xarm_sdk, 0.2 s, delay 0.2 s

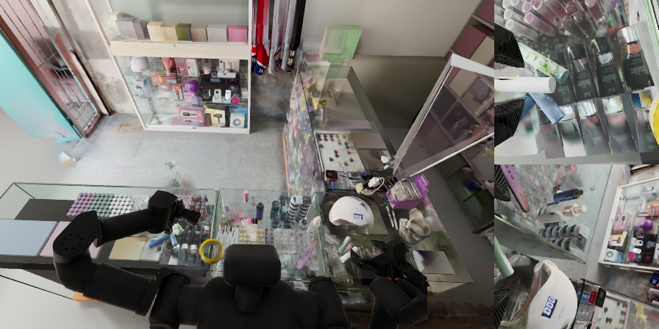R 267 -444 177, 76 29 -59, 37 -93 3, 95. L 353 371 85, 5 20 -98, -98 22 0, 40. Camera -108 -3 1114, 64 3 -77, 4 -100 0
right.set_servo_cartesian([266.7, -444.3, 177.5, 176.9, -54.1, 24.4])
right.set_gripper_position(850)
left.set_servo_cartesian([353.3, 370.6, 84.8, -179.8, 12.0, -102.6])
left.set_gripper_position(356)

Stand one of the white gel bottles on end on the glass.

left.set_servo_cartesian([352.9, 368.8, 79.6, -179.7, 12.0, -103.0])
left.set_gripper_position(361)
